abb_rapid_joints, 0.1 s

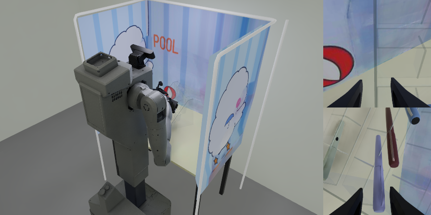R joints 0 -7 32 120 97 -30 80, 483 -2 169, 63 7 -78, 78 3 63, 34. L joints 1 21 -3 -99 12 27 27, 645 222 158, 81 -47 -34, -50 -87 1, 36. Camera -836 -994 1319, 63 54 -56, 65 -76 0
T_ROB_R: MoveAbsJ [0.2,-7.5,32.5,119.9,97.0,-30.2,79.5], vmax, fine, tool0;
T_ROB_R: g_MoveTo 33.9;
T_ROB_L: MoveAbsJ [1.2,20.7,-3.4,-98.9,12.3,26.6,26.8], vmax, fine, tool0;
T_ROB_L: g_MoveTo 36.1;

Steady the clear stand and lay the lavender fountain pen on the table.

T_ROB_R: MoveAbsJ [0.1,-7.2,32.1,119.5,96.5,-29.2,78.9], vmax, fine, tool0;
T_ROB_R: g_MoveTo 3.4;
T_ROB_L: MoveAbsJ [1.8,20.7,-3.7,-98.3,11.9,26.7,26.6], vmax, fine, tool0;
T_ROB_L: g_MoveTo 0.0;
